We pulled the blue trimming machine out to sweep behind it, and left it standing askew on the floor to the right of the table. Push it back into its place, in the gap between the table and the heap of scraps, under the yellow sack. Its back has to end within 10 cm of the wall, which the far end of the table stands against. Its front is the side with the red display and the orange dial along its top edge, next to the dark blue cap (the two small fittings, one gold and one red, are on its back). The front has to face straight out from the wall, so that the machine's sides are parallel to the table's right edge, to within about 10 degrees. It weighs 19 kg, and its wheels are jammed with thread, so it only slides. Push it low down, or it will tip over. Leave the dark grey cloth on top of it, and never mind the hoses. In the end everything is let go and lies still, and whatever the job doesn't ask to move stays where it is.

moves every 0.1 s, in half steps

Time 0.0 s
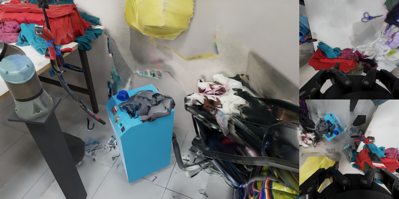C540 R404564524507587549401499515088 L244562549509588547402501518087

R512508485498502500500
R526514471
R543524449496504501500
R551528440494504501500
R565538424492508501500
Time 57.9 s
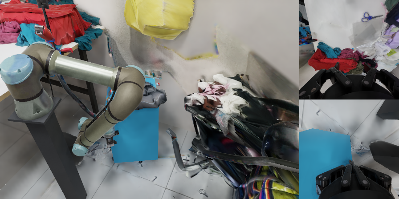C540 R434789495487584552403500476000 L244562549509588547402501518087

R492494511
R490494513500502500500
R492492511
R492494513
R492494511502502500500
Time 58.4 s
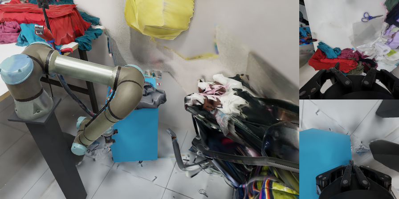C540 R432788497488585552403499478000 L244562549509588547402501518087

R492494511
R492492511
R492492511502502498500
R492492513
R495496509
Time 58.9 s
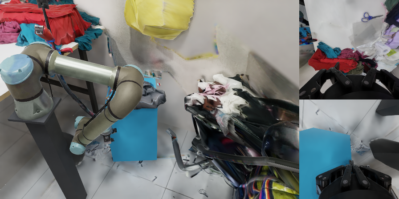C540 R431787499489584552402500479000 L244562549509588547402501518087

R497496508
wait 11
R499496506
R499496506
R497494508
R499494508
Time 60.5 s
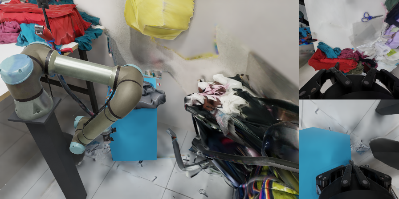C540 R430786500489584553402500479000 L244562549509588547402501518087

R499492510500502500500
R501492510
R503492510
R503492510
R503492510
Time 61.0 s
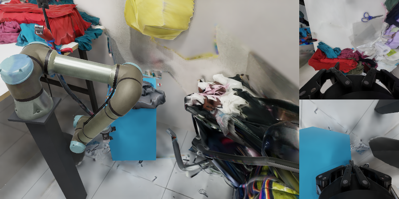C540 R429785501489585552402499480000 L244562549509588547402501518087

R503490510
R503492510502502498500
R504492513
R502492512
R500492512
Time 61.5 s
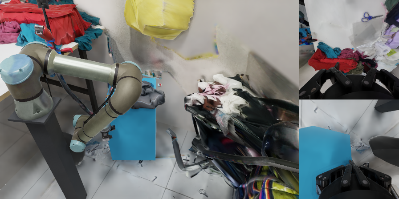C540 R428784503489584552402500481000 L244562549509588547402501518087

R503492510500502498500
R500492512
R500490512
R500490512
R501492510502502500500
